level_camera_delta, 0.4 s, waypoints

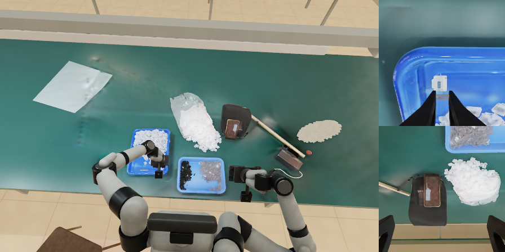R 258 875 358, 1 83 55, -100 -1 3, 89. L -141 1180 507, 0 100 0, -100 0 -2, 12. Camera 1215, 2 82 57, 100 -3 0

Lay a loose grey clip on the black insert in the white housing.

R500500500 L502505499499501499498
